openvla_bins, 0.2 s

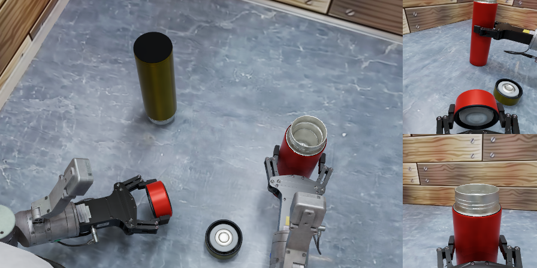R 164 42 814, 17 -87 46, 98 16 -8, 69. L -80 118 836, 90 -14 41, 36 77 -52, 66. Camera 865, 1 -47 -88

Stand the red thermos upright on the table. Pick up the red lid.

128 128 129 128 128 128 255 137 123 117 119 136 139 88
